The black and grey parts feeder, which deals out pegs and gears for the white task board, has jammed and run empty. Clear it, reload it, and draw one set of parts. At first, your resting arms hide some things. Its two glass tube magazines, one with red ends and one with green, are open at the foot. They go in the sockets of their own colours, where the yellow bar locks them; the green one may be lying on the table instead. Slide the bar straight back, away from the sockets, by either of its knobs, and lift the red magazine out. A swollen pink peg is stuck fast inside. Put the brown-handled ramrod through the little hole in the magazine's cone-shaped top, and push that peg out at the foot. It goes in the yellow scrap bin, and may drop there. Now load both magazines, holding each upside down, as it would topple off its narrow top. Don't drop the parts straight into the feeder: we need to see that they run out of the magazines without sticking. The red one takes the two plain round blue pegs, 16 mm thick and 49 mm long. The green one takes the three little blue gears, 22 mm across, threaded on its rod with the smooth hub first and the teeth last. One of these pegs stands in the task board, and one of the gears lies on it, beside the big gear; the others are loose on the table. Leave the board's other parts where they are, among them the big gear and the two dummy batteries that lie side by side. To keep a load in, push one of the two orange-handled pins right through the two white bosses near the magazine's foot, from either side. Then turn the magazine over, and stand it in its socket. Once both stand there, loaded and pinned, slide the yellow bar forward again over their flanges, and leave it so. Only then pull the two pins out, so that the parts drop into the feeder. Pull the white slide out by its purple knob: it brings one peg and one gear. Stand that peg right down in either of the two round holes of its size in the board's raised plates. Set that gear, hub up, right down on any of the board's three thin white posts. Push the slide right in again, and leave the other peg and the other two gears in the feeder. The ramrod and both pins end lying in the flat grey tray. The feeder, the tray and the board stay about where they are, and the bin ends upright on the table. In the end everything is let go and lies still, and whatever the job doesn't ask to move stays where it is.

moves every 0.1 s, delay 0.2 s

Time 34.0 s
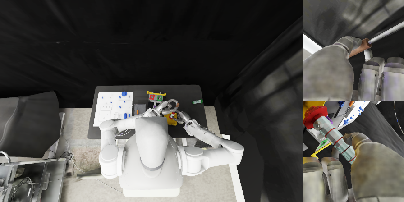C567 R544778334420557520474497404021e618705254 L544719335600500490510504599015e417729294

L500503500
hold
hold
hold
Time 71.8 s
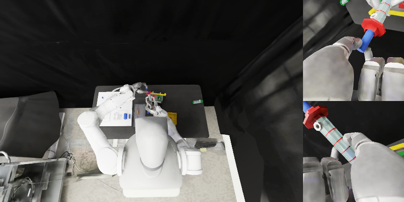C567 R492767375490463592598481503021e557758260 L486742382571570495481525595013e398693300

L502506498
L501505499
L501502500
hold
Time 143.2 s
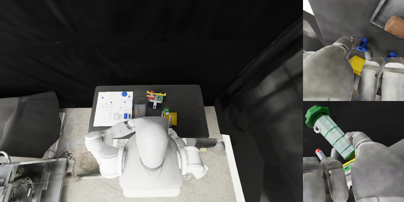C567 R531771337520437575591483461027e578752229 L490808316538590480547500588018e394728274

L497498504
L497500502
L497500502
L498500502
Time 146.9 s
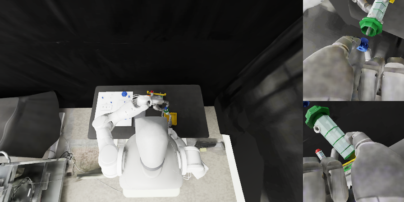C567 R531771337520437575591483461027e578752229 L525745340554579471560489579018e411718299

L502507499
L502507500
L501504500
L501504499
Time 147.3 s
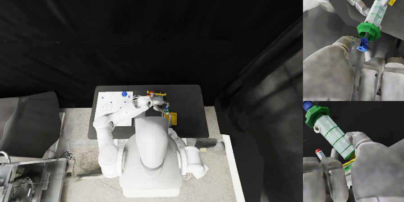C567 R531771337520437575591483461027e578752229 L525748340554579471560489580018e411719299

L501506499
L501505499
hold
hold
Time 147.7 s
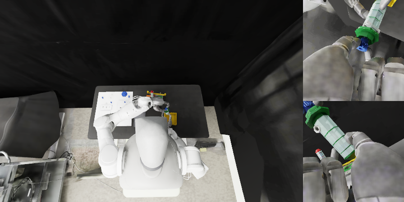C567 R531771337520437575591483461027e578752229 L526750340554579471560489580018e412719299

L500500500500501499518
L500500500500501499518
L500500500500500500515
hold
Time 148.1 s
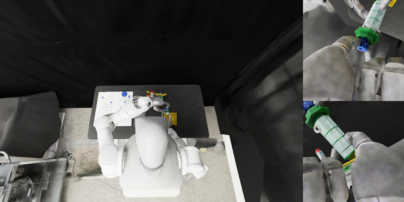C567 R531771337520437575591483461027e578752229 L526750340554579470560489579023e412719299

hold
hold
hold
L499494500
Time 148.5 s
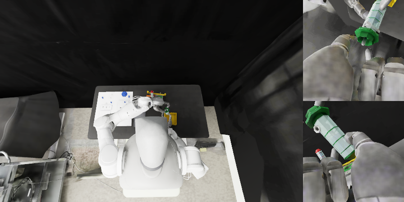C567 R531771337520437575591483461027e578752229 L526750340554579470560489579030e412719299

L498488500
L497486502
L497489502
L498494501
L499498500
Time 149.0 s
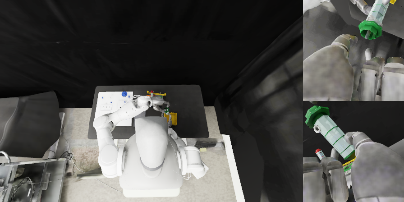C567 R531771337520437575591483461027e578752229 L525746339554579470560489579030e411718299

hold
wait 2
L491508506497496500500e495503495
L474523515491489499500e486509485
L469527515490488498500e484510483
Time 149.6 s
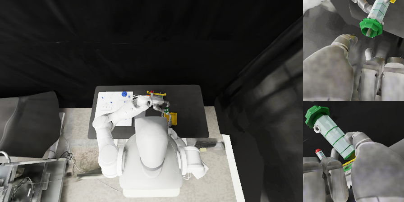C567 R531771337520437575591483461027e578752229 L524745340554578470559489580030e410718298

L483515507496494499500e491505491
L497503501
hold
hold
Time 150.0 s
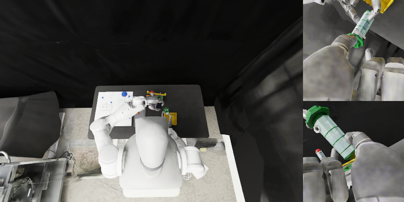C567 R531771337520437575591483461027e578752229 L516753344559575470549496587030e406721294

hold
L495515502500499501500e500504497
L481554504500496502500e498513488
L465596496500495504500e496523477
L453617479500497507500e495526470
L453607465500501508500e496522471
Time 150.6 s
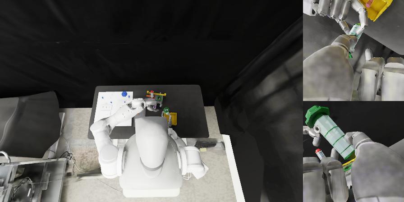C567 R531771337520437575591483461027e578752229 L510769345558576473546496589030e405724290

L468569468500502506500e497514480
L487527485e499505492
L498504497
hold
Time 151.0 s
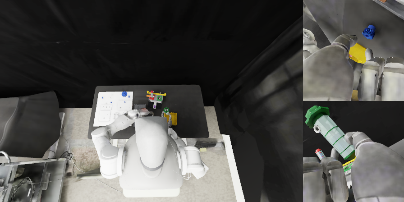C567 R531771337520437575591483461027e578752229 L494805335551582473546500589030e404732281

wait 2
L500506501500500500505
L500512501500500500505
L501513500
L501509500
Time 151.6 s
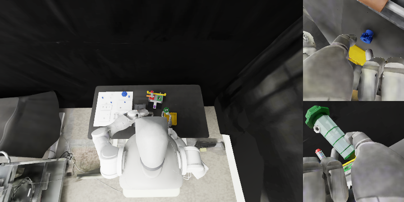C567 R531771337520437575591483461027e578752229 L494807335551582473546500589033e404733281

L501506499
L501506499
L501503499
hold
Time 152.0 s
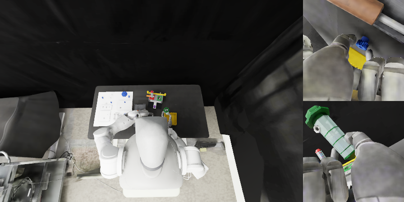C567 R531771337520437575591483461027e578752229 L494811335551582473546500589034e406734281

L500500500500500500465
L500501500500500500465
L500501500500500500485
L500500500500500500485
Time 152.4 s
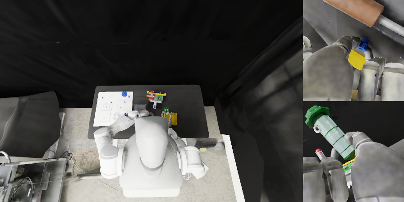C567 R531771337520437575591483461027e578752229 L494811335551582473546500589018e407734281

L499500500500500500485
L499494500
L500488500
L500491501
L497492504
L494490506
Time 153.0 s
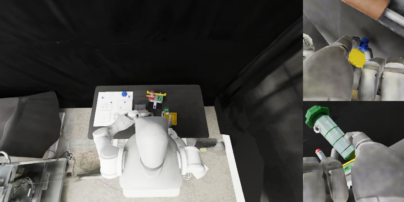C567 R531771337520437575591483461027e578752229 L494809334551582473547500588018e405733281

L494493506
L496498504
L497500503
L498499502
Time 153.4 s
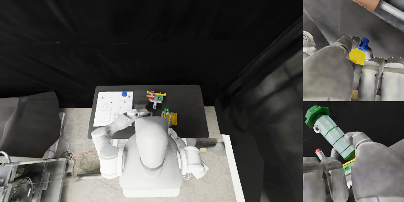C567 R531771337520437575591483461027e578752229 L492806336551582473546500589018e404732281

L498499503
L498499503
L498499503
L498499503
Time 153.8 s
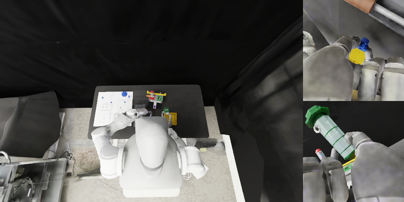C567 R531771337520437575591483461027e578752229 L491806337551582473546500589018e404732281

L498499503
L498499503
L498498503
L499498502
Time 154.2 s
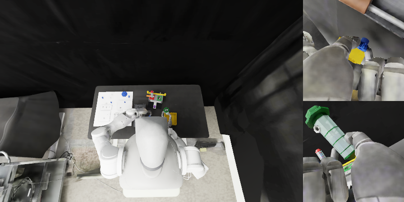C567 R531771337520437575591483461027e578752229 L490806338551582473546500589018e404732281

hold
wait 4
L513480510500500497490e502496507
L543427526499500491490e506487521
L571371529499504487490e510475534
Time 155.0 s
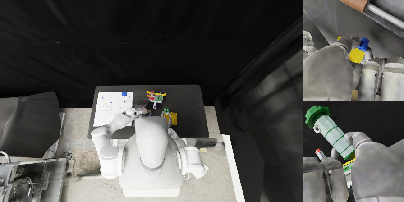C567 R531771337520437575591483461027e578752229 L491804339552581473546500589018e404730283

L575345508500511487490e512467539
L559361482501515491490e511467533
L534411476501512496490e508476521
L512466488501505499490e503490508
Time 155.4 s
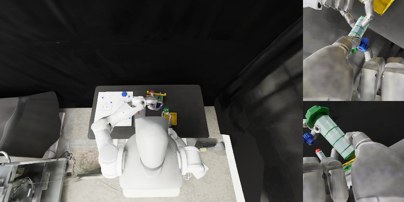C567 R531771337520437575591483461027e578752229 L518751345562571465555493583018e407721295

L502495498
hold
hold
hold
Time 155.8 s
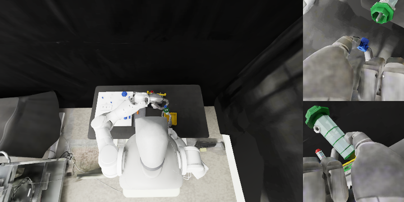C567 R531771337520437575591483461027e578752229 L523736340561570461561491579018e409716299

L501507500
L502512500501500499490
L503514499
L503513499501500499490
L503513499
L503513499501500499490
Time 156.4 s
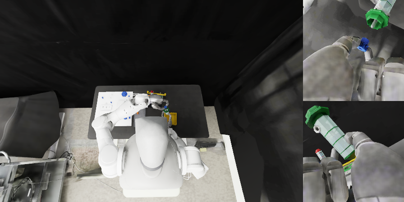C567 R531771337520437575591483461027e578752229 L524741340561570463560489579018e410718299

L502510498
L502508498
L502508499
L502508499
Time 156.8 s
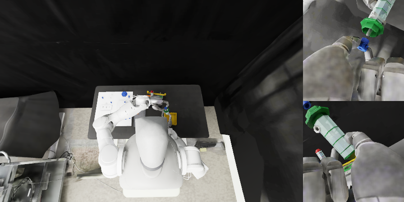C567 R531771337520437575591483461027e578752229 L525745340562569464560488579018e411720298

L502507499
L501504499
L501504500
L501505500
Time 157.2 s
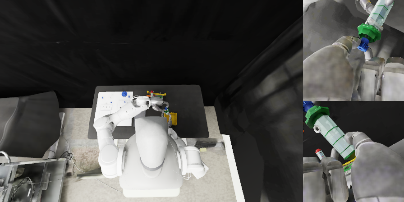C567 R531771337520437575591483461027e578752229 L526749340562569464560488579018e411721298

L501504499
L501502499
hold
L500500500501500500518
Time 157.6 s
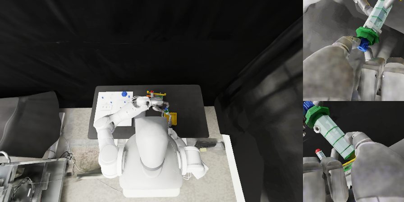C567 R531771337520437575591483461027e578752229 L526750340562569464560488579018e412721297

L500500500501500500518
L500500500500500500515
hold
hold
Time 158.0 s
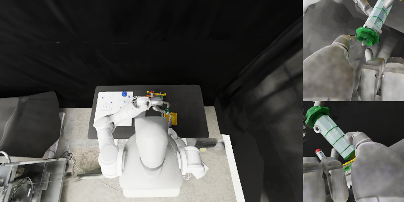C567 R531771337520437575591483461027e578752229 L526750340562570464560487579029e412721297

hold
hold
L499494500
L498489500
L497486502
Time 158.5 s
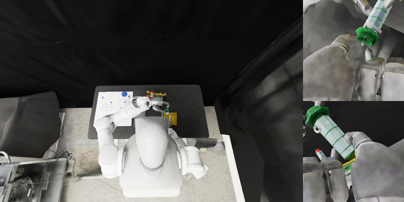C567 R531771337520437575591483461027e578752229 L526750339562570464560487579030e412721297

L497488501
L498494501
hold
hold
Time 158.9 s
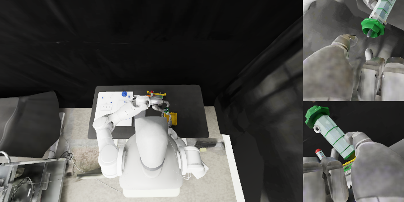C567 R531771337520437575591483461027e578752229 L525745340562570464560487579030e410720298

hold
L494505502503502502500e497493503
L480518506509507508500e491477509
L465526511512511512500e488466511
L467519512510509509500e490472508
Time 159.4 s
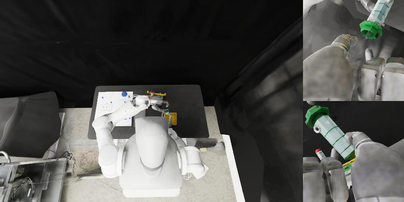C567 R531771337520437575591483461027e578752229 L523747340559573465563486576030e409717299

L483507507505504504500e495487503
L496501501
hold
hold
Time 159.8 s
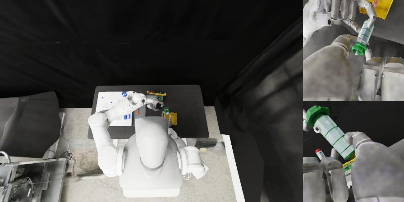C567 R531771337520437575591483461027e578752229 L513754344547582468572485568030e406708301

hold
L500504501e501500500
L498515502503501502500e502499502
L495529504507503504500e505496504
L490540505509505505500e507495506
L483549506512507507500e508493507
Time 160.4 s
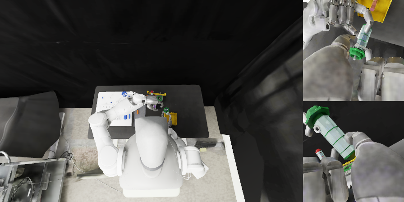C567 R531771337520437575591483461027e578752229 L512759344545584470573485567030e407708302

L474554506514510509500e509491508
L465555505516513511500e510490509
L457553505516516512500e511490509
L449547506515519513500e511489508
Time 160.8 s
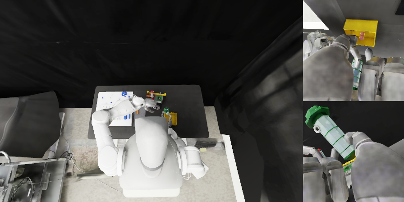C567 R531771337520437575591483461027e578752229 L502781347531593482582483554030e411705305

L444539506514521513500e510489508
L441530506512522513500e509489507
L443522507510520512500e508490506
L450514507507518510500e507491505
